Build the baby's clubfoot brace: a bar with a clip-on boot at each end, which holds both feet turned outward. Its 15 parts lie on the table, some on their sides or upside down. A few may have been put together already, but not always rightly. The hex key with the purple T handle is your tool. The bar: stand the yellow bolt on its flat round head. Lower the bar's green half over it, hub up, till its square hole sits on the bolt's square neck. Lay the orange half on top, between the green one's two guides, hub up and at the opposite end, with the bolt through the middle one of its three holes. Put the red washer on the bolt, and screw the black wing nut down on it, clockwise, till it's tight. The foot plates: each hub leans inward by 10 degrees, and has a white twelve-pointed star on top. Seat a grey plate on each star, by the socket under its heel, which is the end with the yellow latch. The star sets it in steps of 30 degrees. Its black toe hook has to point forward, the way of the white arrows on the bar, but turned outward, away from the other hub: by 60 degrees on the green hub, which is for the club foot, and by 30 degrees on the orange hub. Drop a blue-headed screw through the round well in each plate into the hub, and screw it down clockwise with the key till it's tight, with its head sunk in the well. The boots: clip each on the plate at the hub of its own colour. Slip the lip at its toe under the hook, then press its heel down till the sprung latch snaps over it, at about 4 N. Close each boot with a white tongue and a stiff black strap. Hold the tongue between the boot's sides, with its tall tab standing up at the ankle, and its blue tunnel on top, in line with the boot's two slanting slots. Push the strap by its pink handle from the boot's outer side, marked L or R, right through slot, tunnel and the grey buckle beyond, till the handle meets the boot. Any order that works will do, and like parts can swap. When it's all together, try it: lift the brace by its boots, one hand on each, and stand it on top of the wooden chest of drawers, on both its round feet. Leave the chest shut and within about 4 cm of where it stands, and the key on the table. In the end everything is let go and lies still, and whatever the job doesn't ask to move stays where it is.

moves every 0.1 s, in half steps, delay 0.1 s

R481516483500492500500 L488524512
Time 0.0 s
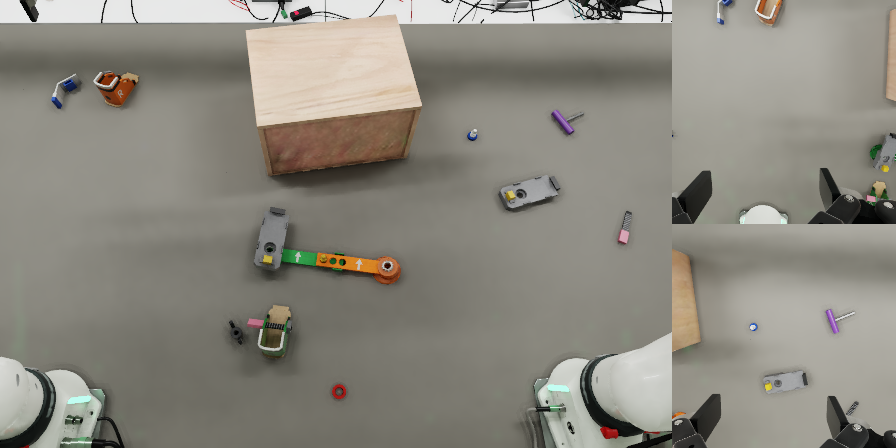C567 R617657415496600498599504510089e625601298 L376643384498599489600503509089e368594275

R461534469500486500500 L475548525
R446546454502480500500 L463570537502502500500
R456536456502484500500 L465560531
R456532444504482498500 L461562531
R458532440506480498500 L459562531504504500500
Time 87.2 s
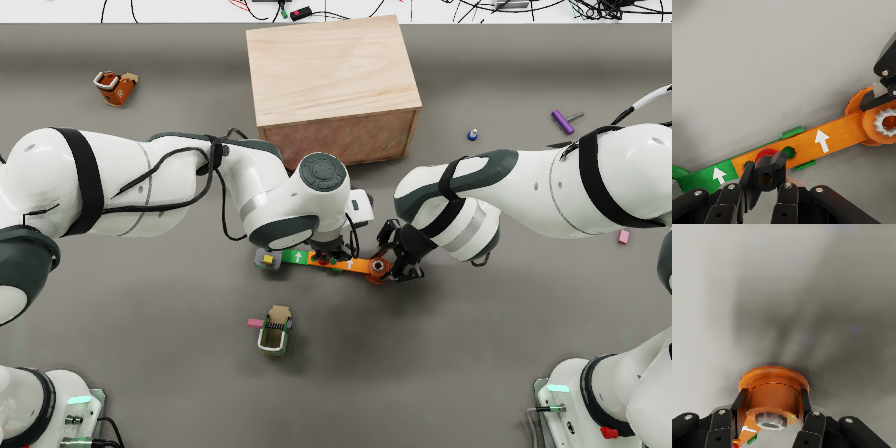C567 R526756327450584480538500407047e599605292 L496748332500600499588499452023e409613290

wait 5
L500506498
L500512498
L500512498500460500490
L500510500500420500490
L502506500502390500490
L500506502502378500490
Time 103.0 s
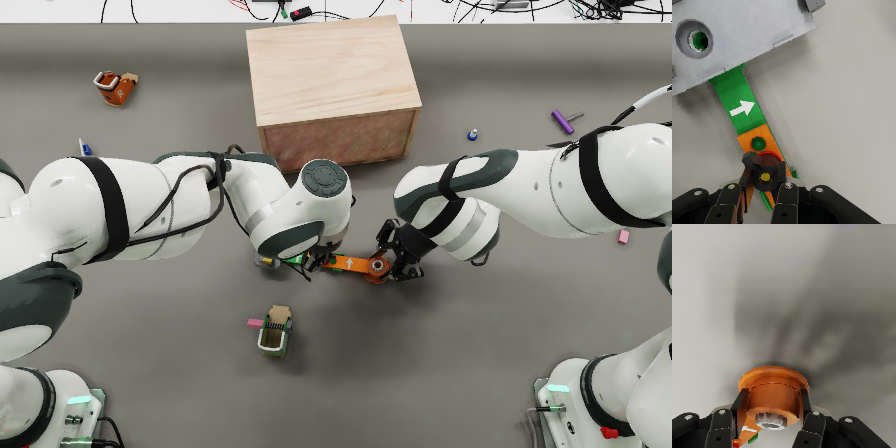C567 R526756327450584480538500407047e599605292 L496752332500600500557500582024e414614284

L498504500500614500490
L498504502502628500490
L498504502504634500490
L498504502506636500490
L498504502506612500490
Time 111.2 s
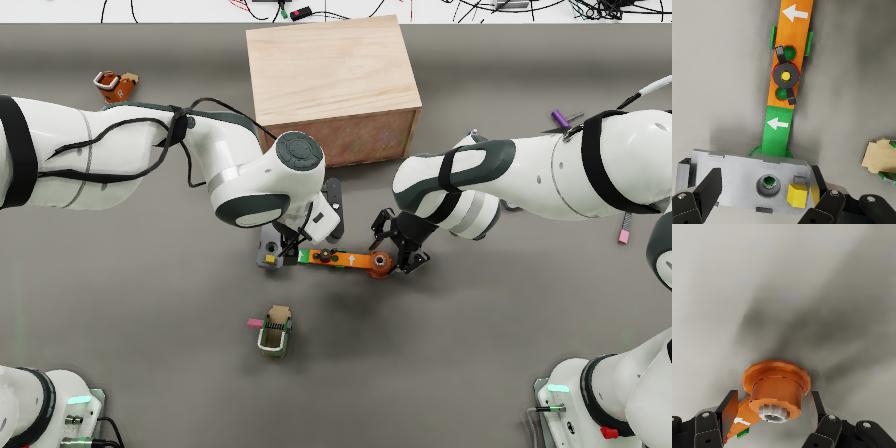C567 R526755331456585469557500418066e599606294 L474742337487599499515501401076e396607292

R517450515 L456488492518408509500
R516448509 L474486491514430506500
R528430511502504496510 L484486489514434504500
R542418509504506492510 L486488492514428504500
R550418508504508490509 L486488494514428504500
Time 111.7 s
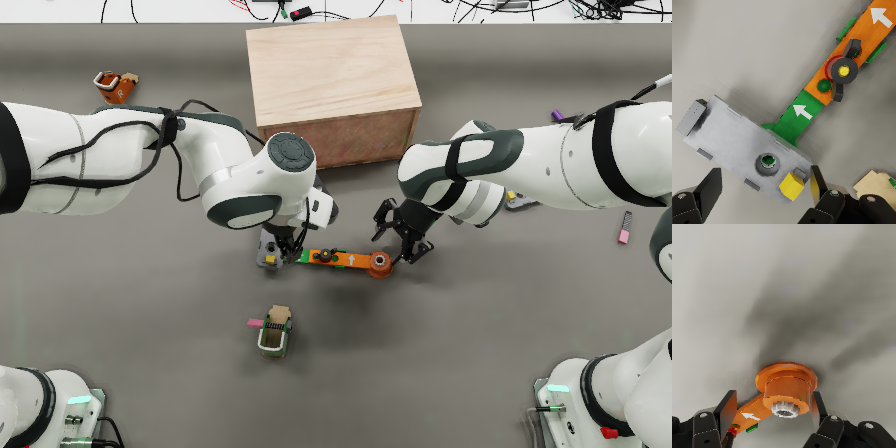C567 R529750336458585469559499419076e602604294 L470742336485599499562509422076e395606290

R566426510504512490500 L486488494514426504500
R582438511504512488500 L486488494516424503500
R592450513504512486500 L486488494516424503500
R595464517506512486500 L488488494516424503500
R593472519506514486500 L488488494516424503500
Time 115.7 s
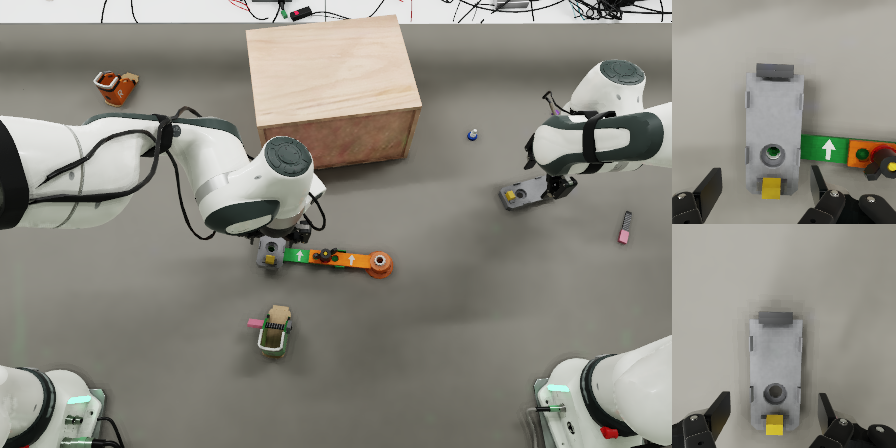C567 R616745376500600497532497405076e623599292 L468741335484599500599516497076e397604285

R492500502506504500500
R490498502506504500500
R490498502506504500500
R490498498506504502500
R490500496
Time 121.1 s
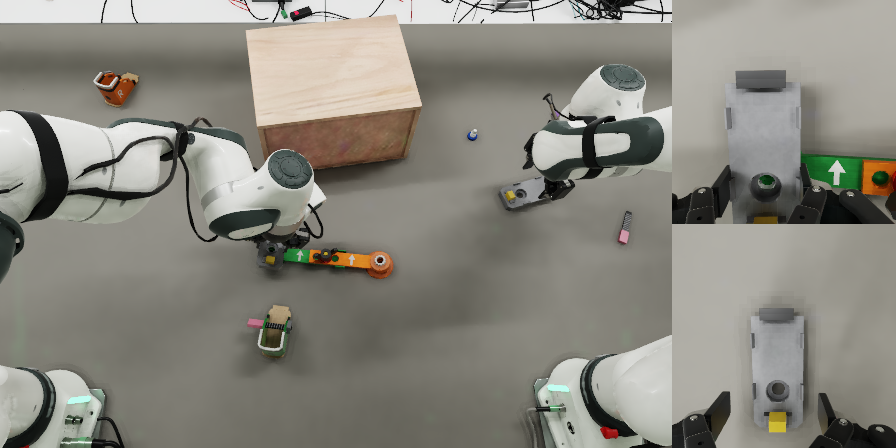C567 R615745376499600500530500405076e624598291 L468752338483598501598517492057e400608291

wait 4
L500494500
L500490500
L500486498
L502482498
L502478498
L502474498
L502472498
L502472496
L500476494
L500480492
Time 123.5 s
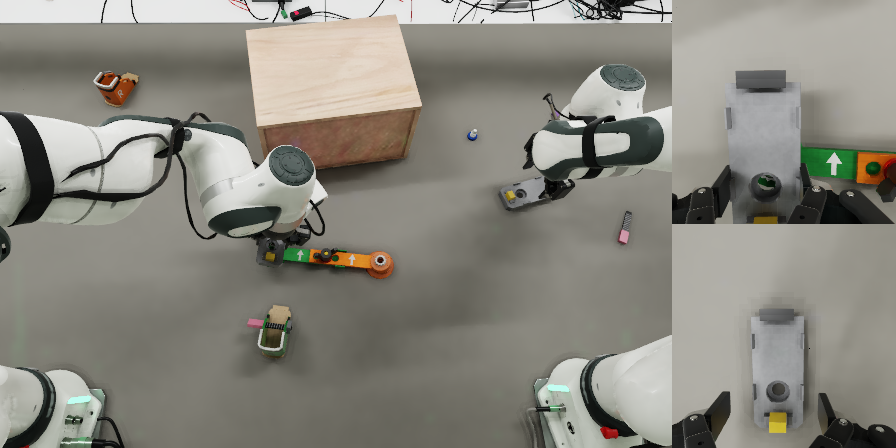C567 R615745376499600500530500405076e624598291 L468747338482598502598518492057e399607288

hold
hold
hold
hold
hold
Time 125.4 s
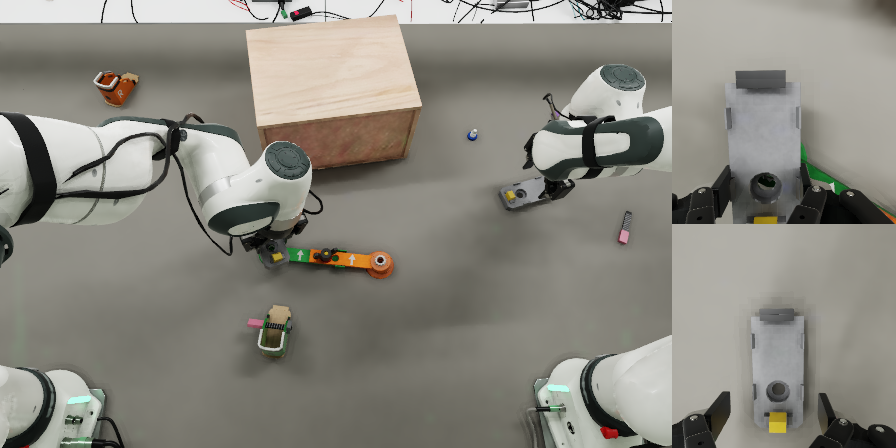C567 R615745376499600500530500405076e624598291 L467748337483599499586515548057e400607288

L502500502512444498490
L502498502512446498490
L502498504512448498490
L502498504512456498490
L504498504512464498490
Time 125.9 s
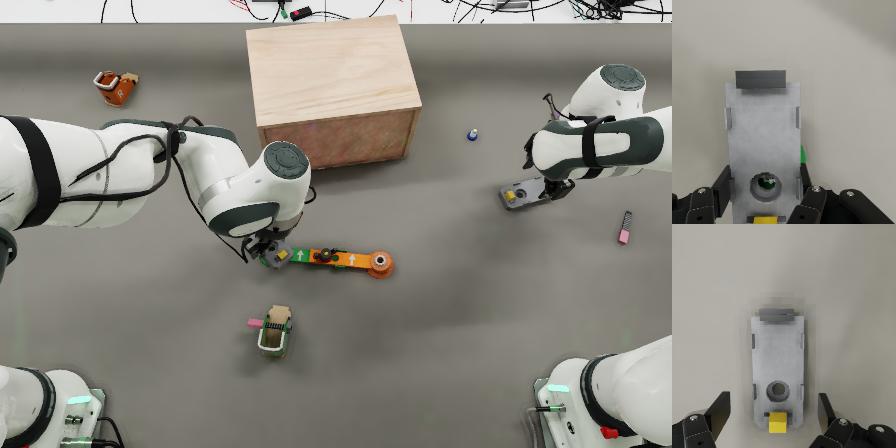C567 R615745376499600500530500405076e624598291 L467749337483599498566512574057e401607287

L504500504510474498490
L504502502508484498490
L502502502506490498490
L502504502506492498490
L502504504506494498490
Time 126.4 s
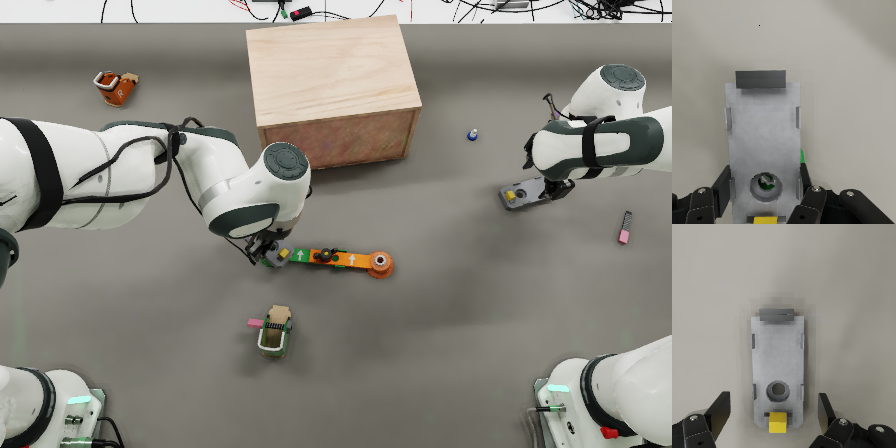C567 R615745376499600500530500405076e624598291 L467749337483599499559511580057e401607287

L504506504506494498490
L504508504506496498490
L504508502506496498490
L504510504504496498490
L504512504504496498490
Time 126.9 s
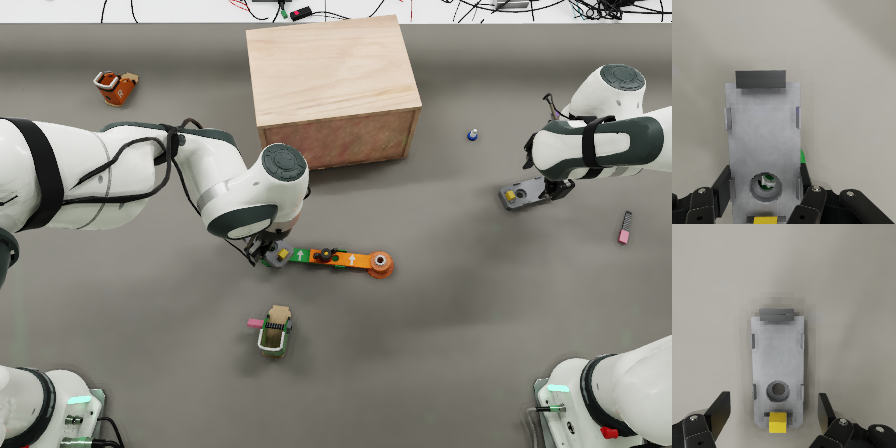C567 R615745376499600500530500405076e624598291 L466750337484599499559510580057e401607287

L504510504504496498490
L504510504504496498490
L504510504504496498490
L504510502
L504510502
L504508502
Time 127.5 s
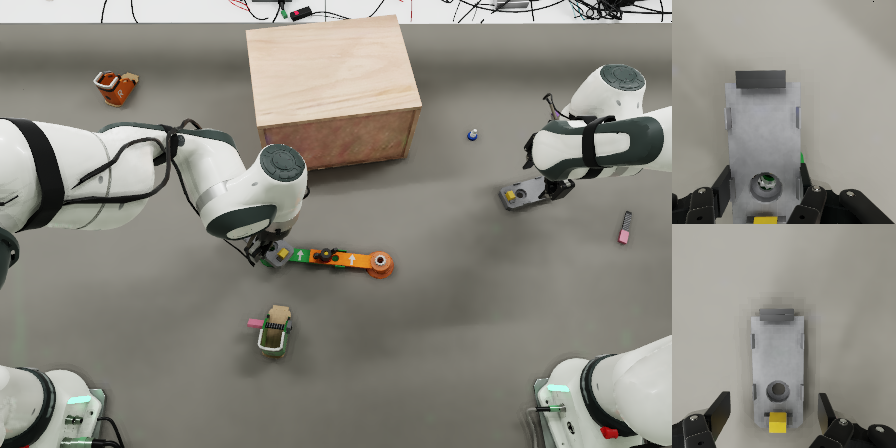C567 R615745376499600500530500405076e624598291 L466750337485599500558509581057e401607287

L504506500
L504504500
hold
hold
hold
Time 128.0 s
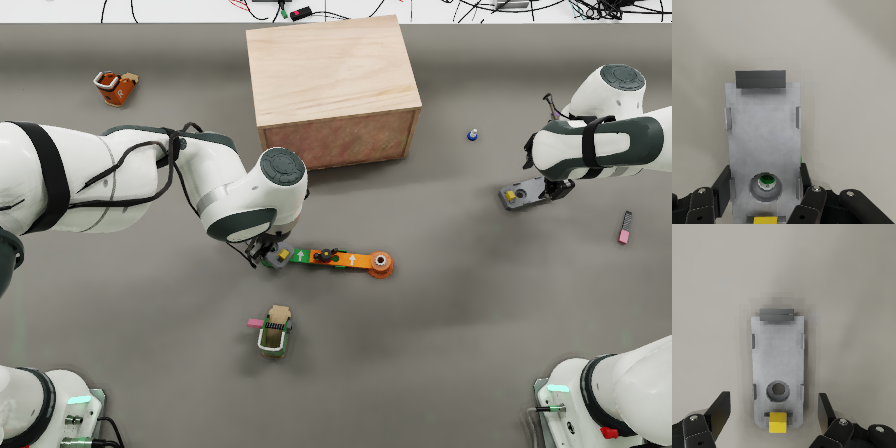C567 R615745376499600500530500405076e623598291 L467751337485599500557509582057e402607287

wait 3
R502520500
R502536500500498500500
R504544498
R504550498
R504550498
R504544500
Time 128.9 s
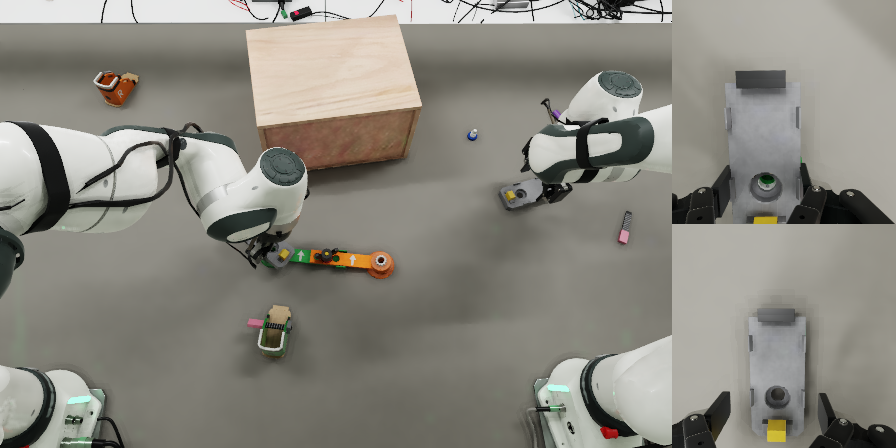C567 R615750376499600500531501405076e622600294 L467751337485599500557508582057e402607287

R504538500
R504532502
R502528502
R502526502
R502526504
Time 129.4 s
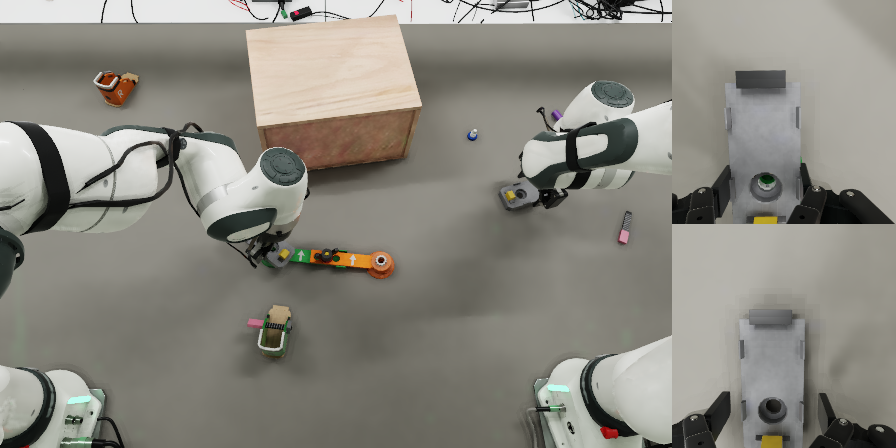C567 R615755375499600500531500405076e620602298 L467751337485599500557508582057e402607287

R502524504
R502518504
R502514504
R502510506
R502508506
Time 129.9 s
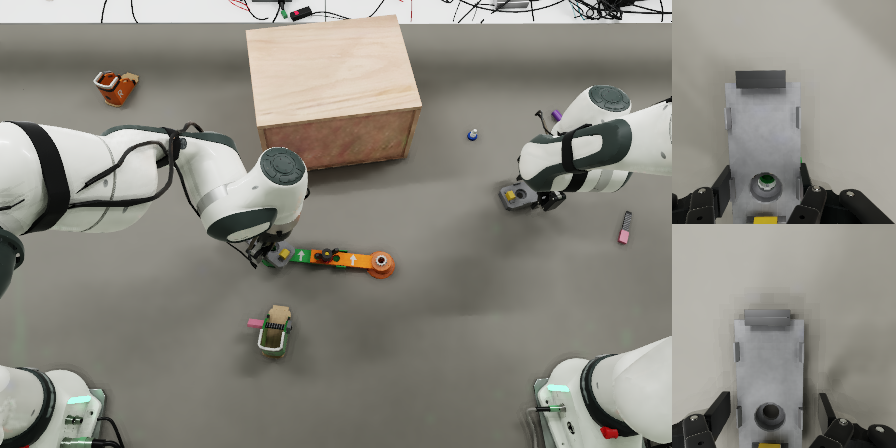C567 R615757375499600500531500405076e619602300 L467751337485599500557508582057e402607287

R502508506
R500508506
R500508506
R500506504
hold
hold
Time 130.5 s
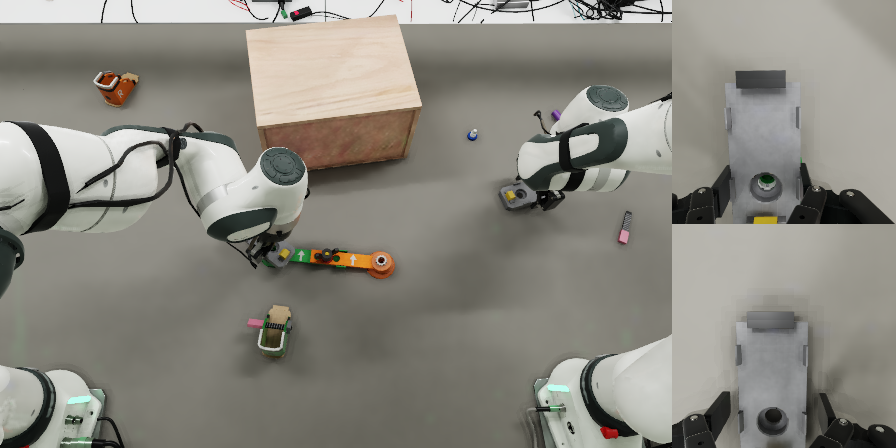C567 R615758376499600500531500405076e619603301 L467751337485599500557508582057e402607287

hold
R500496498
R500496498
R500496498
R500496498
R500496498
R500496498
R500496498
R500496498500500498460 L498500502500500502517
R500496498500500498460 L498500502500500502517
R500496498500500498460 L498500502500500502517
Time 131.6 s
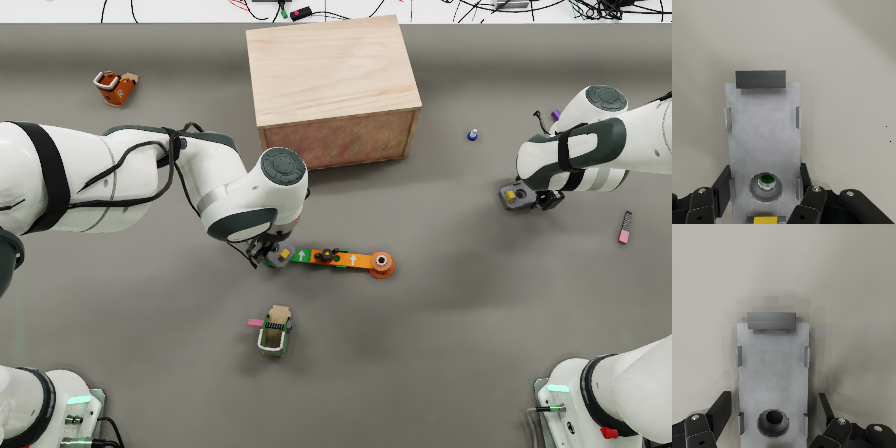C567 R615758376500600500531500405059e619603301 L467751337485599500557509581059e402607287

R500496498500500498460 L498500502502500500515
R500496498500500498460
R500496498500500500460 L496502500
R500496498500500500460 L496502500
R502496498 L496502500
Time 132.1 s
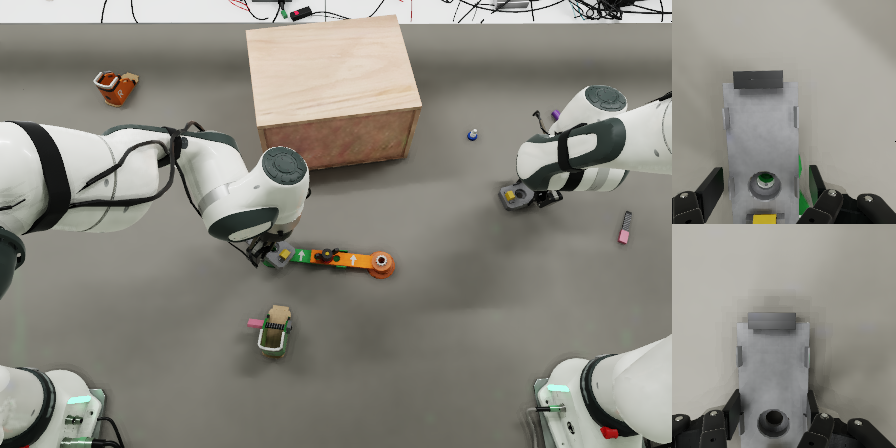C567 R615758376500600500531500405056e619603301 L467751337485599501558508581074e402607287

R502496498 L496502500
L496500498
hold
R500500496
R498478496 L502468498
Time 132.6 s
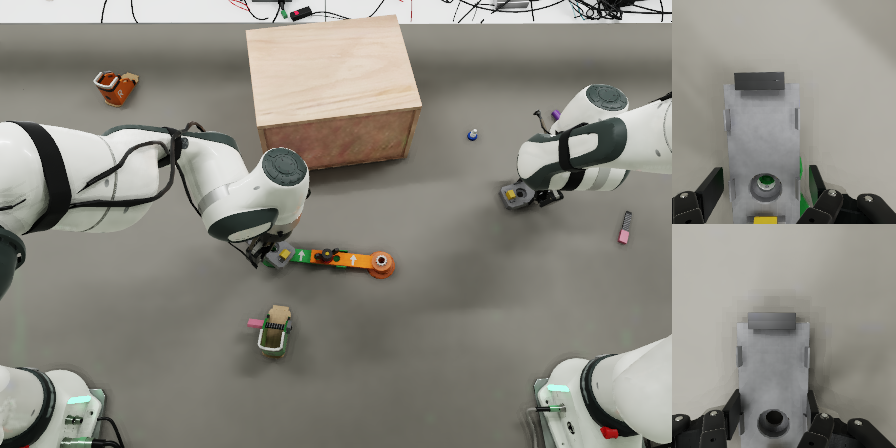C567 R615758376500600500531500405056e619603300 L467751337484599501557509582074e402607286

R498458494 L508438498
R488436488498498498490 L482424499498504498500
R477424479498494500490 L452416498496508498500
R475434477 L442430494494510498500
R459446465500490500490 L420450489492510496500
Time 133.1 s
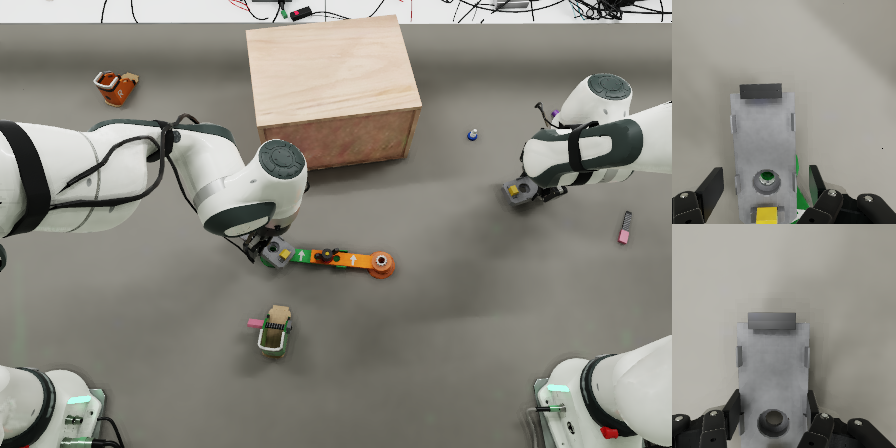C567 R613749375501600500533499406056e621600294 L464743339484599503560507580074e398604284

R450458454498488498490 L409468483490512496500
R438464448498484496490 L401478480488512494500
R449474458498488498490 L425482481490510492500
R444484456498488498490 L426482485492510490500
R440492454498486498490 L424482487492510490500
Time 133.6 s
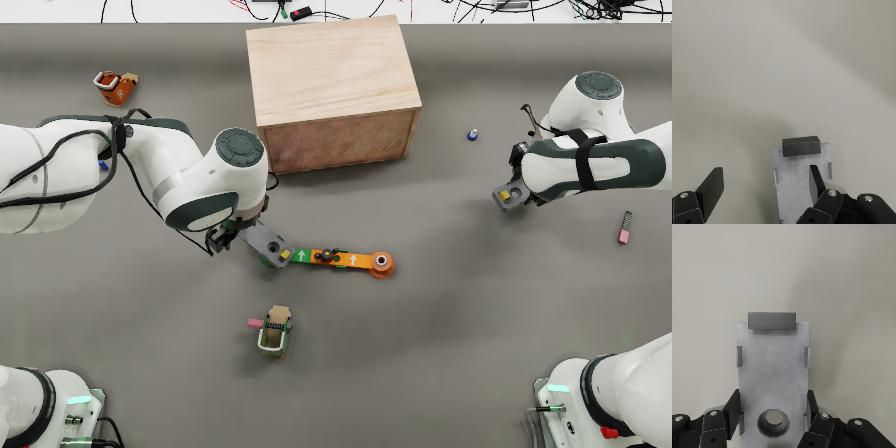C567 R604742368503600499541498409056e624596285 L448741339484599501565510575074e390599279

R428496447498484496490 L416482489492512488500
R440498456498486496490 L430482490494508490500
R436498454498486496490 L426480489494510490500
R436496452498486496490 L422480489494510488500
R428496447498484496490 L416482489492512488500
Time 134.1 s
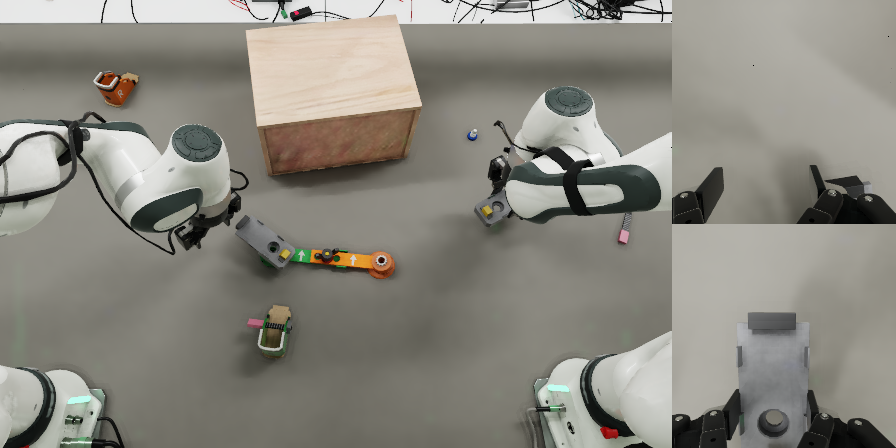C567 R592742359506600499549496413056e624595281 L434741339486599499570511570074e383596275

R441496458498488498490 L430482492494508488500
R438496456498486498490 L428482491496510488500
R438496454498486496490 L426480491496510488500
R428496447498484496490 L416482491494512488500
R440496456498488496490 L432480492496508488500
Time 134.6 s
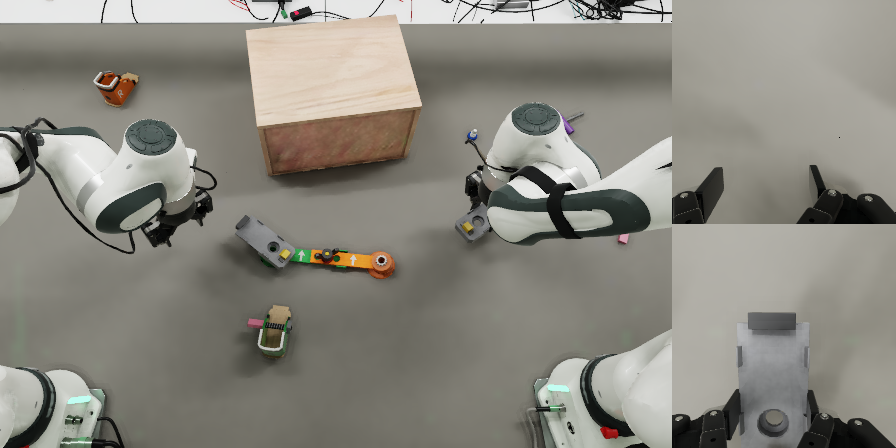C567 R580742350508600498557494418056e622595279 L419741340488599497575511565074e378594271

R438496456498486496490 L430480494496508488500
R436496454498486496490 L428482493496510488500
R428496449498484496490 L420482493496512488500
R439496460498486496490 L436482494498510488500
R435494460498486496490 L434482494498510486460
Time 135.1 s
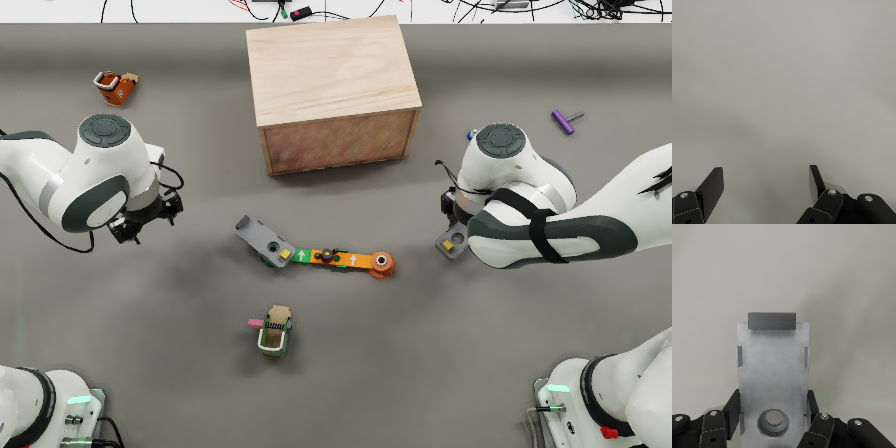C567 R568742340510599499565492424056e619595277 L403741340489599495580511559074e372593267

R431494460496486496490 L430482494498510486460
R420496455496484494490 L420482495498510486460
R431498464496488496490 L436482496498508486471
R425502461496488496490 L436482496500508486487
R423508459494486496490 L434482496500510486500
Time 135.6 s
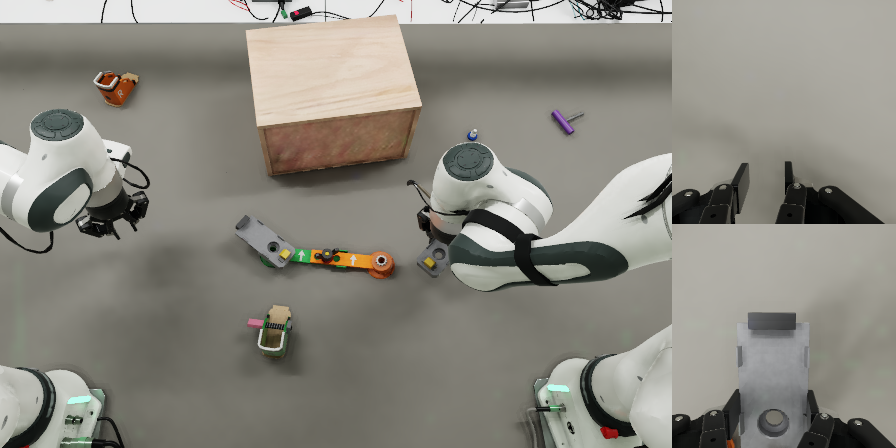C567 R557740331512599500571491431056e617595275 L389741340492599494584510554030e368592264

R414510453494484494490 L424484497500512486500
R423514461494488494490 L438484496500510488500
R419526459492488494490 L434484498500510488500
R417534457492486494490 L430484498500512488500
R410542453490486494490 L420484499500514488500
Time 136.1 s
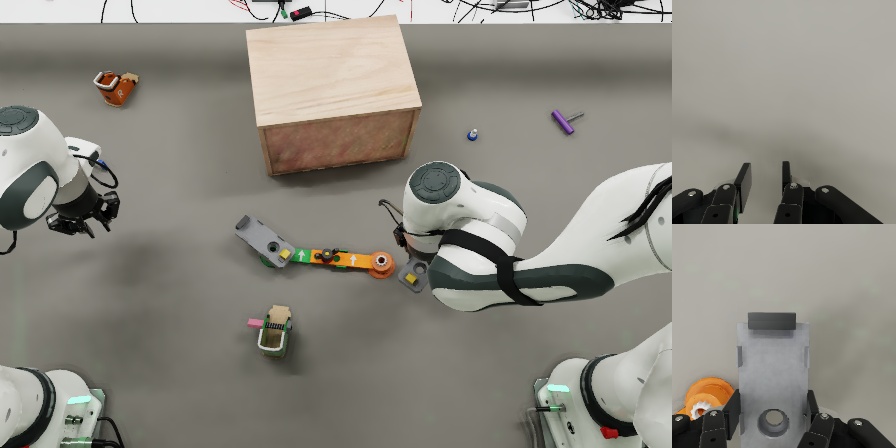C567 R546740323515599501578489438056e613596275 L375741341495600492588508548030e365592262

R423540461492488494490 L434482498502510490500
R443532476492494496490 L430482498502510490500
R464526491494498496490 L426482497502512490500
R478518499494500498490 L416482499500516490500
R482514499 L432482500502512492500
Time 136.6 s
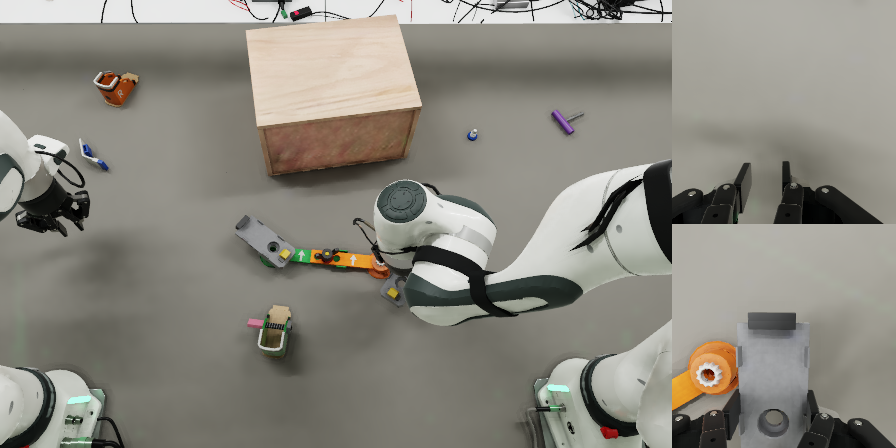C567 R539743318516599500580486442056e607598278 L361741341499600491591505542030e362592262

R482512499 L430482502500512492500
R482512499 L424480505500514492500
R484512499 L412480507500516492500
R486512498 L428482505500512494500
R492510498 L424486505498512494500
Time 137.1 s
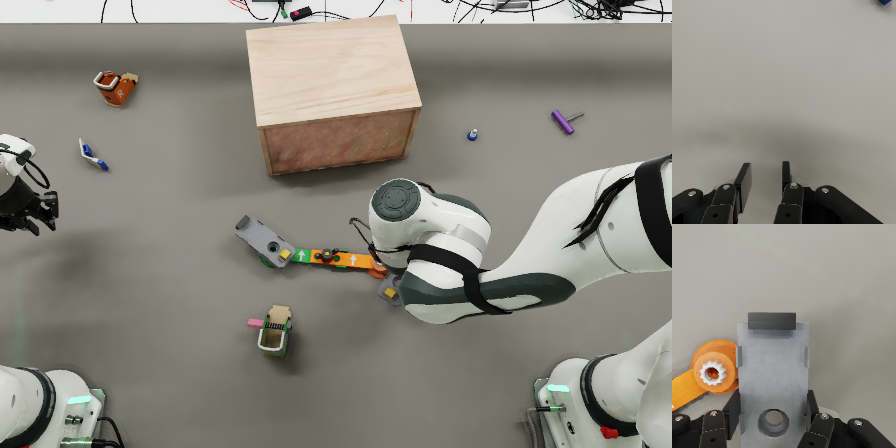C567 R537744318517598499580485442056e605598279 L346740341502600492593501536030e359592261

R496506496 L420490505496514494500
L406492507496516494500
R502496498 L422496507496512494500
R502494498 L420498509496510494500
R502494498 L420500509496512492500
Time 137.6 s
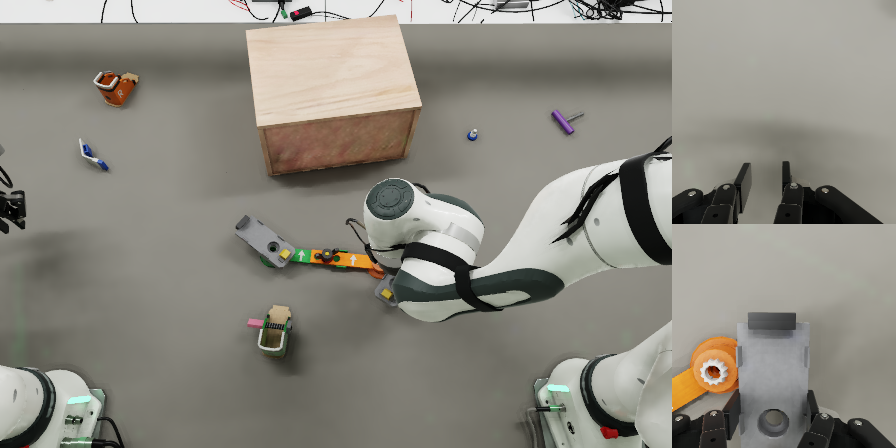C567 R536746318517598497580484442056e603599280 L332739341502600491596500528030e357592263

R502494498 L410500511496514490500
R504494500 L430498512496510490500
R504494500 L426500511496510490500
R504494500 L423498513496510490500
R504494500 L413498515496512490500
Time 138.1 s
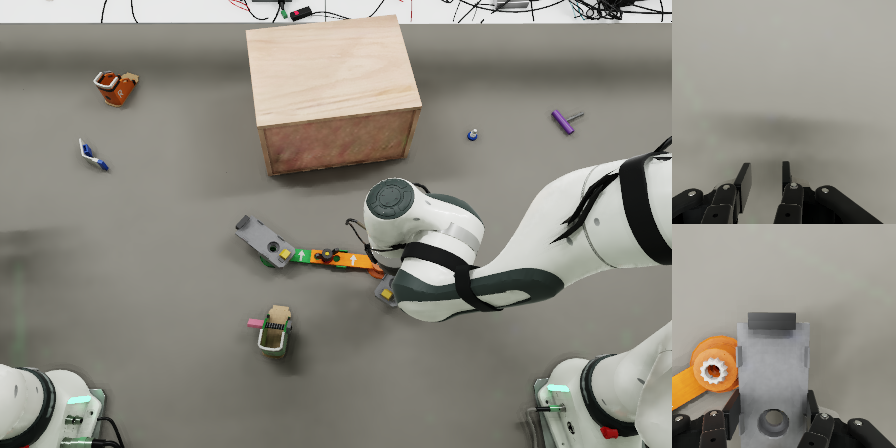C567 R536746318517598497580484442056e603599280 L318739341504599489598498521030e356593269

R504494500 L429500514498508490500
R504496498 L425500513498510490500
R506498498 L421500513498510490500
R506500498 L411500515498512488500
R504502498 L427500513500508490500
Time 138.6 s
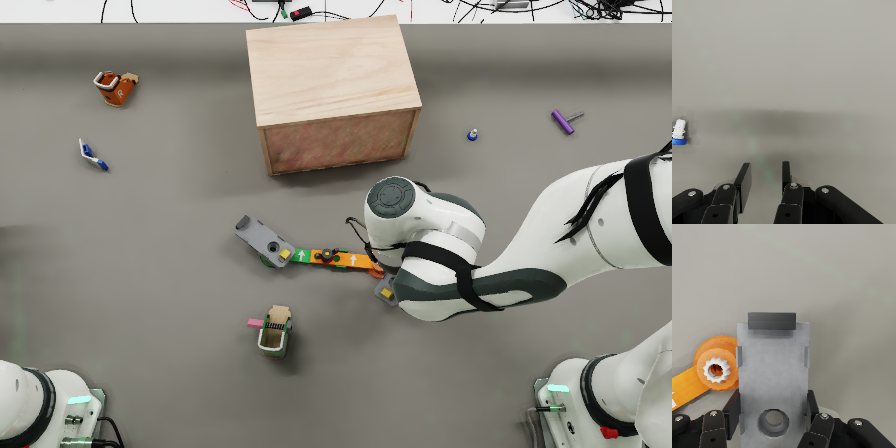C567 R536745318517599498580485442056e604599280 L303739341506599488599496514030e355596277

L425502515500510490500
L423504517500512488500
L419506517500512488500
L431504518500510490500
L441516518500508490500
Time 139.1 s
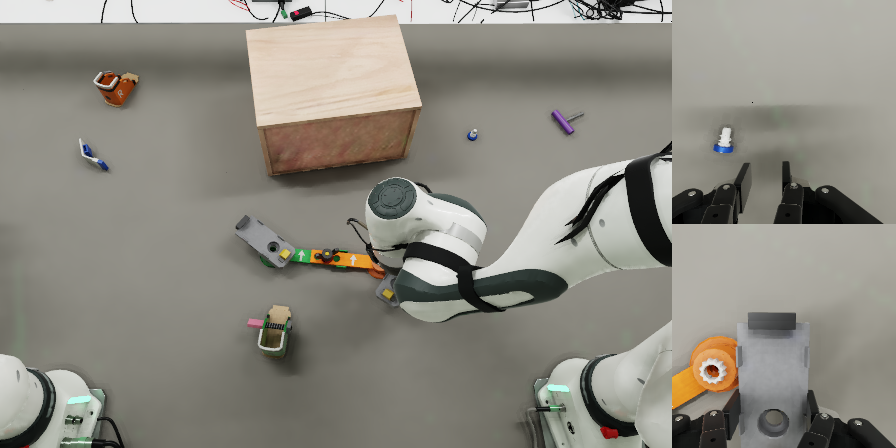C567 R537745318517598497580484442056e604599280 L288739341508599486599494508030e352599286

L457522521502508488500
L465526523504508488500
L469526521504506490500
L475522521504506490500
L479516521504504490500
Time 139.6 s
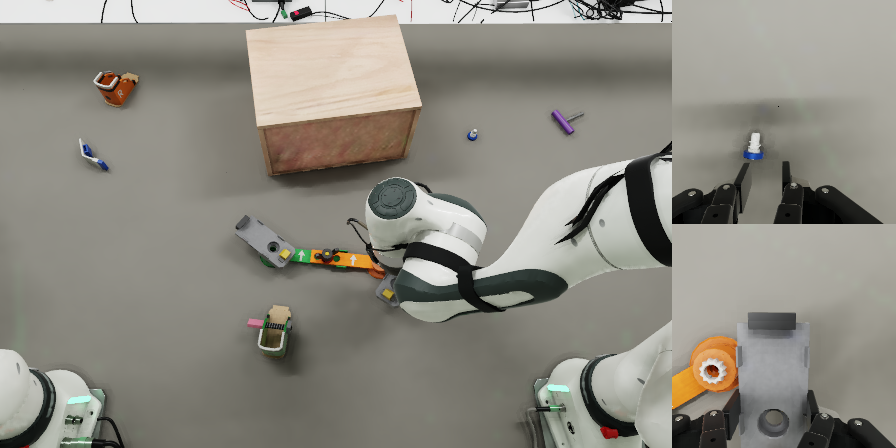C567 R537745318517598497580484442056e604599280 L281743341509598484600492504030e349603293

L483512521504504490500
L485510521506504490500
L485510521506504490500
L487510522506502490500
L491506520506502490500
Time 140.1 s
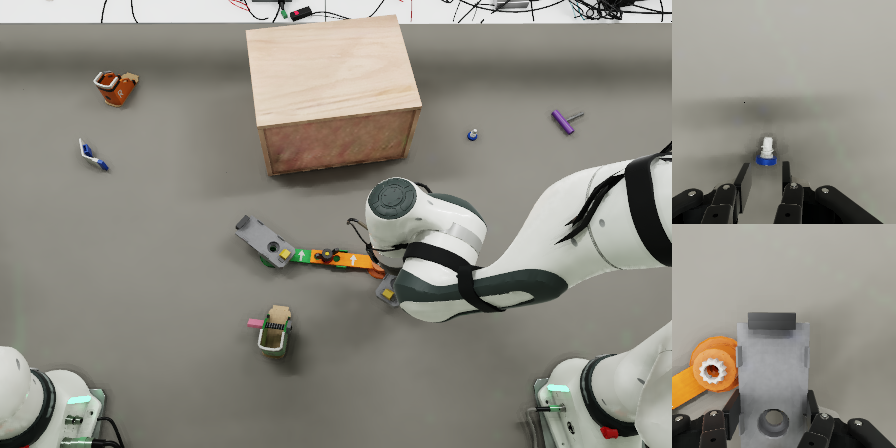C567 R537745318517598497580484442056e604599280 L277746341509598483600491502030e347606296

L495504520506502490500
L499502520506502492500
L503500522506500492500
L503498520506500492500
L503498520506500492500
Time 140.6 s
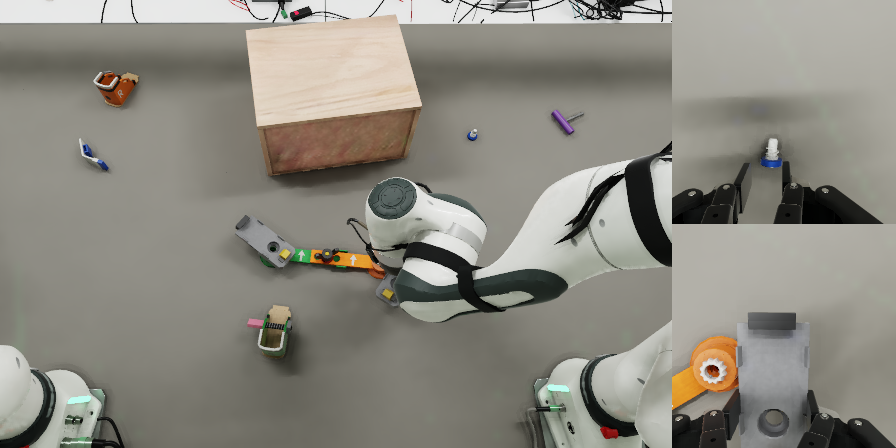C567 R537745318517599497580485442056e604599280 L277746341510598483600490501030e347607298

L501500516506500492500
L500500510504500496500
L498502504
L500500502
hold
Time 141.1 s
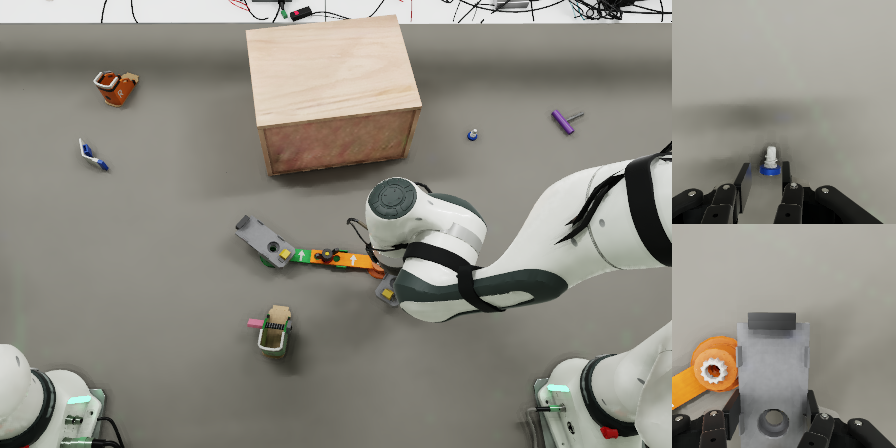C567 R537745318517599498580485442056e604599280 L276746343513598485599487501030e346607298

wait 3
R491504522
R480508543
R472510561
R466516567
R470522557
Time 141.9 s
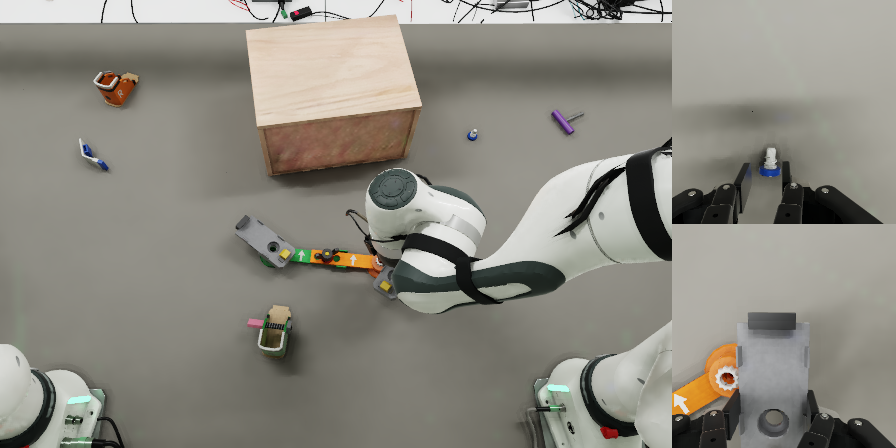C567 R534744324515599498580487441056e603600281 L276746343513598486599487501030e346607298

R474526549498498494490
R479526541498498492490
R483524537500496492490
R487518530500496492490
R491518528500496494490
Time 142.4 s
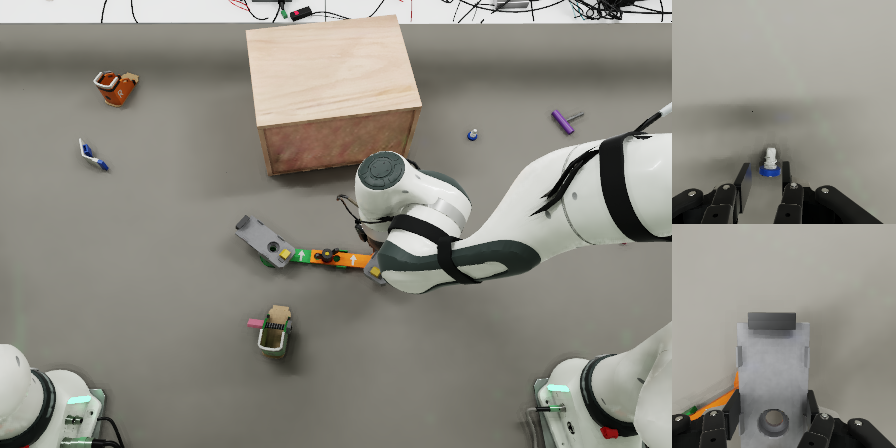C567 R530746330515599498580487441056e599602285 L276746343513598486599487501030e346607298

R495516526500496494490
R499518522500498494490
R501518518500498492490
R502520514500498492490
R502520512500496494490
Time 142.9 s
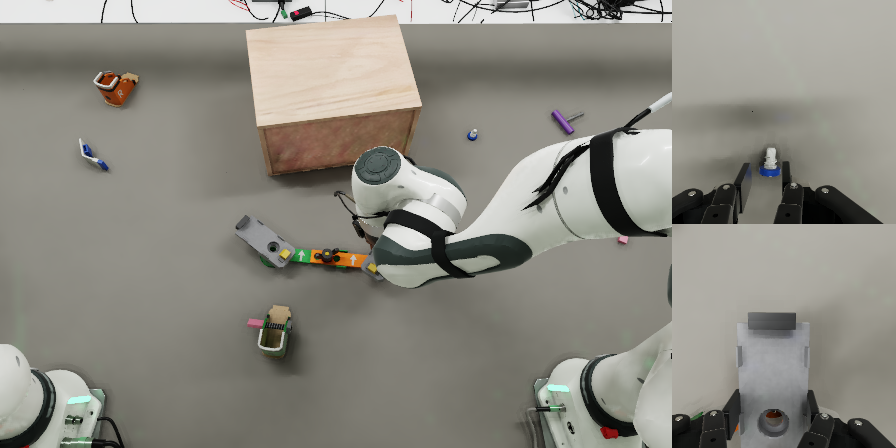C567 R530747332515599497580487441056e598603287 L276746343513598486599487501030e346607298

R502520512500496494490
R502520512502496494490
R502520512502496494490
R502522514502498494490
R500520514
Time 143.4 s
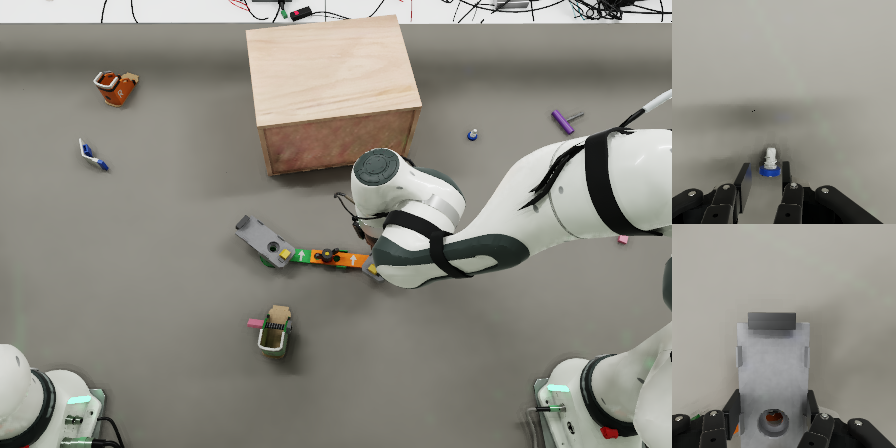C567 R530748332515599497580486442056e597604287 L276746343513598486599487501030e346607298

R500518514
R498516514
R496514514
R496514514
R498514510
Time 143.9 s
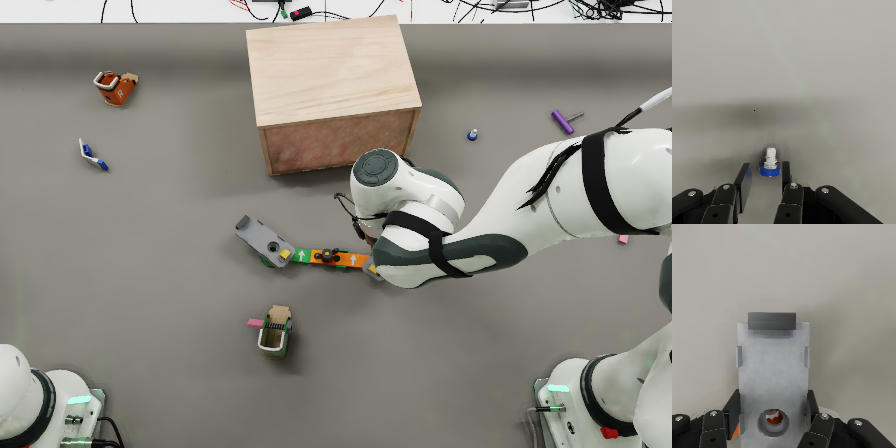C567 R530749333516599498581485443056e596604288 L276746343513598486599487501030e346607298

R498510506
R502508502
hold
hold
R502496498
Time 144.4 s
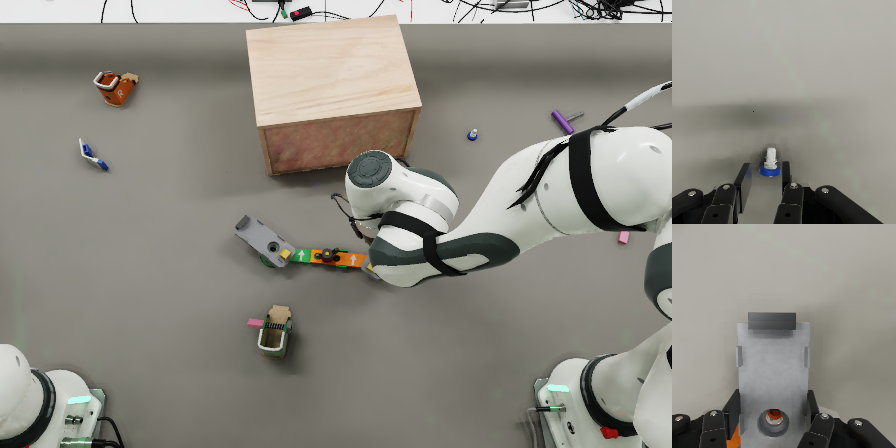C567 R530751334518598498580485442056e594606289 L276746344513598486599487501030e346607298

R502496498
R502496498
R502496498
R502496498
R500496498
R500496498
R500496498
R500496498 L502520500500506500500
L504536500500510500500
L504542502500512500500
L500550504500514500500
L496552506500514500500
L492552506500512500500
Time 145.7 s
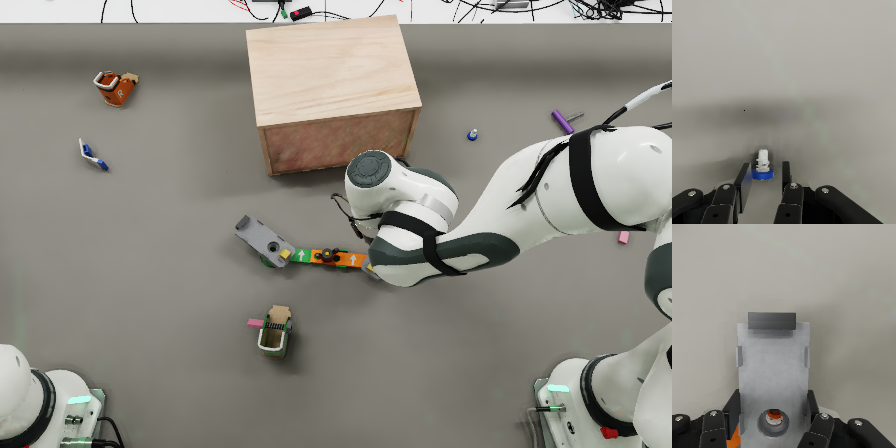C567 R530751334518598498580484442056e595606289 L279749343512598485599487496030e346608299

L490550506500510500500
L488546506502508500500
L488544506502508500500
L488544504502506500500
L490544504
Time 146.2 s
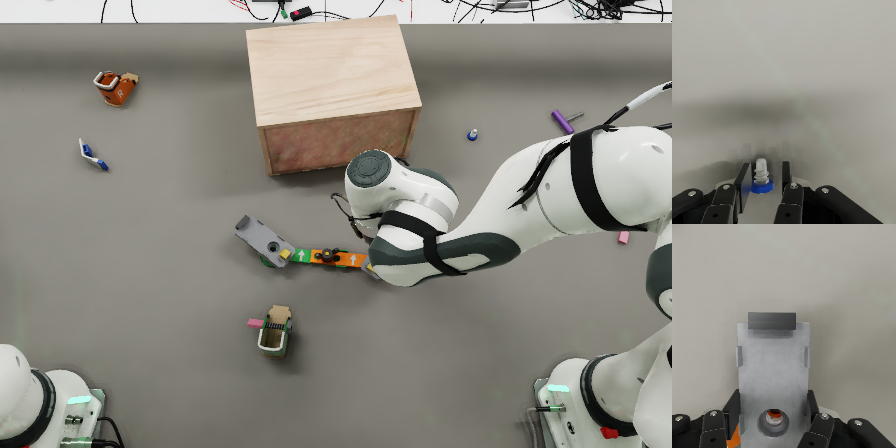C567 R530750334518598498580484442056e595606289 L279754343511598484599488492030e346610301

L490538504
L490532506
L488528506
L488526506
L488524506
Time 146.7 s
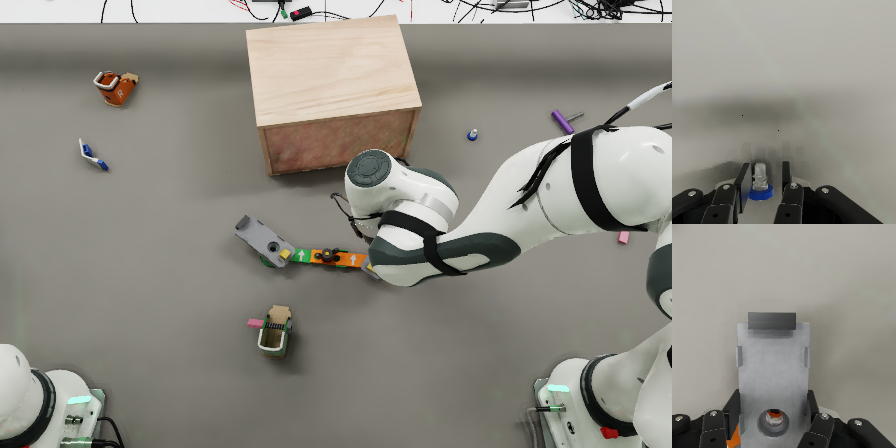C567 R530750334518598498580484442056e595605289 L280756342511598484599488492030e345611302

L488524506
L488522506
L490516506
L492508508
L496502508
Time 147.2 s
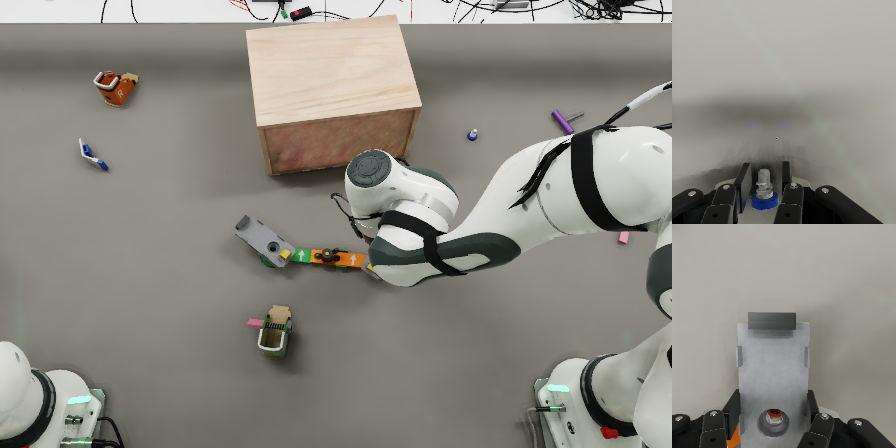C567 R530750334518598498580484442056e595605289 L278759342511598484599487490030e344612304

L498498506
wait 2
L502498496
L502498496
L502498496
L502498496
L502498496
L502498496
L502498496
R500500500500500500518 L502498496500500498470
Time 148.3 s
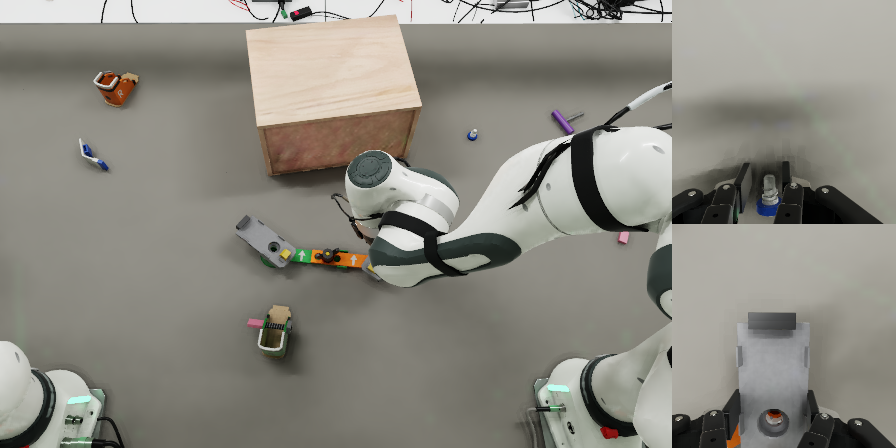C567 R530750333518598498580484442056e595605289 L278759344511598485599488490030e344613304

R500500500500500500518 L502498496500500498470
R500500500500500500518 L502498496500500498470
R500500500500500500512 L504498498500500500485
L504496502500500500491
L504496502500500500491
